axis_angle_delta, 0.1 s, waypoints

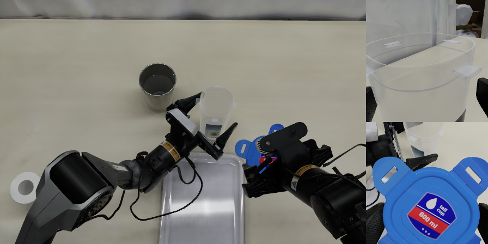R 243 -172 255, 51 26 -82, 45 -89 0, 88. L 393 -81 119, 72 -70 -6, -70 -72 1, 98. Camera 16 -19 994, 37 1 -93, 3 -100 0

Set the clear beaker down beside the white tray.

right position: 0.0 0.1 0.0; gripper: 6.0
left position: 0.0 0.3 -0.5; rotation: 0.86 0.35 0.37 1.3; gripper: 9.9
